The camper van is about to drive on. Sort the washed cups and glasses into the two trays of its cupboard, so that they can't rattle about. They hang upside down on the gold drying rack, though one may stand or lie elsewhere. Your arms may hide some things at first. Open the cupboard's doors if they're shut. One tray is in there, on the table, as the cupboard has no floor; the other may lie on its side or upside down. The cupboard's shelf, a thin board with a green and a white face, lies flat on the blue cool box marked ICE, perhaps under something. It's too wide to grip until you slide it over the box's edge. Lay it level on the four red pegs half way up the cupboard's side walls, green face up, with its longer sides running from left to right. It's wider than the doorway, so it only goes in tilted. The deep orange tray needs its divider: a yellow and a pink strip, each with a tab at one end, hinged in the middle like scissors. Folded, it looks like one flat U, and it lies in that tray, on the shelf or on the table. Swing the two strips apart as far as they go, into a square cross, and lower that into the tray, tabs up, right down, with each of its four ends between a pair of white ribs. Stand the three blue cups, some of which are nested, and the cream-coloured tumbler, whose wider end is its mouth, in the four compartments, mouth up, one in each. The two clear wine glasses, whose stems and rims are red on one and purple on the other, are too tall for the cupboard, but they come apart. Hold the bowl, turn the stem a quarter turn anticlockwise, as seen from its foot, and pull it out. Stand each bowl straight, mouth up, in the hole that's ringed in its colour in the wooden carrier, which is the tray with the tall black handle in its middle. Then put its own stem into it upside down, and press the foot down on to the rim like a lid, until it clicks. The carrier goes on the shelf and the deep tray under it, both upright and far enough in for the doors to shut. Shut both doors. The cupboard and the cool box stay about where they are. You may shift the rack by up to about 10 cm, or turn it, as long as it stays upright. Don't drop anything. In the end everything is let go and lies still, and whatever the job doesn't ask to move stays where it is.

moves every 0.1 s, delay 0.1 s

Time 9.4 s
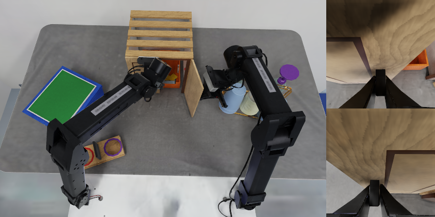C566 R534674338437576483475501597010 L490673361503576565600499496010

R501501502
R501501502
R501501502
R501501502
R501501502
R501501502
R501501502
R501501502502500499535 L498502497500504500500
R501501502502500499535 L498502494500508500500
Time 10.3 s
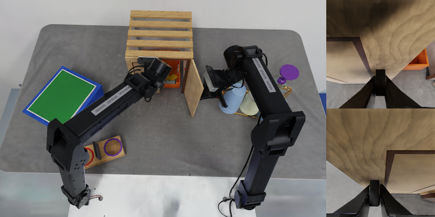C566 R534675340439578485475499597021 L490673361504576565600499496010

R499497497499500501523 L497502488499514501500
R497494492496500502505 L496502485498518501500
R502488493497504502500 L494502483498521501500
R507484496498508502500 L493502482499522502500
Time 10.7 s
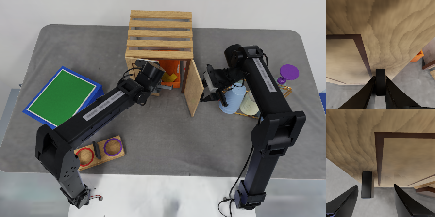C566 R535675340439578486476499597044 L489673356517575564597498476010

R514477499499512501500 L492502482499523502500
R518474500499515501500 L491502483499523502500
R517476499499515501500 L489502483499523502500
R513479498499513502500 L488502484499523502500
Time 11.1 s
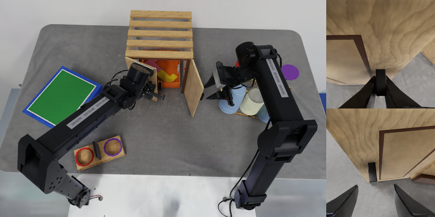C566 R541668340438578495490498599044 L487673351532575558588498453010

R506487499499507502500 L487502485500523502500
R501494499499503501500 L486502485500522502500
R499497499 L485502487501522503500
R499498499 L484502487501522503500
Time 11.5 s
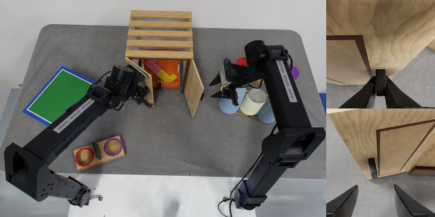C566 R544664340437578500498498600044 L482673345549575544570497428011

R499498499 L483502488501522503500
R499498499 L482502489501522503500
R499498499 L481502491501522503500
L481502492501522503500
